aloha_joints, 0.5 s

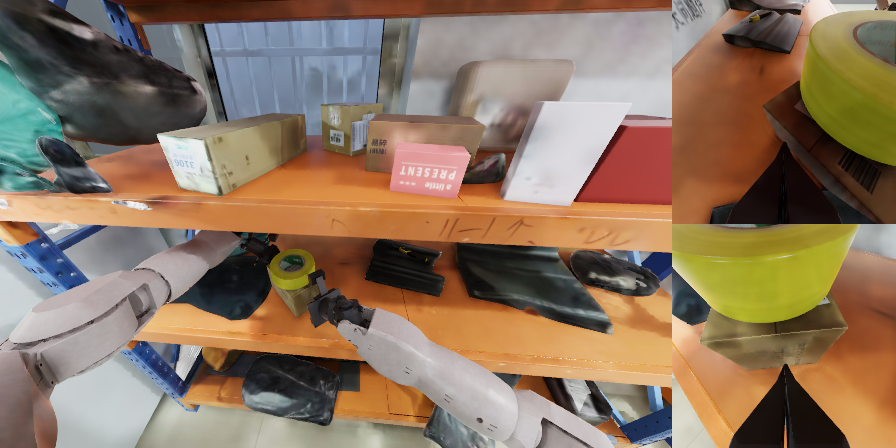R joints -32 -23 58 107 -64 -43 -40, 570 120 51, 66 46 -60, 55 -83 -3, 0. L joints 72 40 -86 -44 48 -13 80, 740 247 62, -6 -81 -59, -100 8 -1, 0. Torso joints -431. Base. Camera 150 60 617, 83 -1 -55, -1 -100 0
[1.250, 0.690, -1.494, -0.772, 0.839, -0.222, 1.402, 0.00, -0.563, -0.403, 1.015, 1.861, -1.120, -0.753, -0.696, 0.00, -0.431, 0.000, 0.000, 0.000]

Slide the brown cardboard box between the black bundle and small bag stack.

[1.247, 0.716, -1.495, -0.828, 0.835, -0.202, 1.377, 0.00, -0.628, -0.415, 1.058, 1.837, -1.168, -0.719, -0.731, 0.00, -0.431, 0.000, 0.000, 0.000]
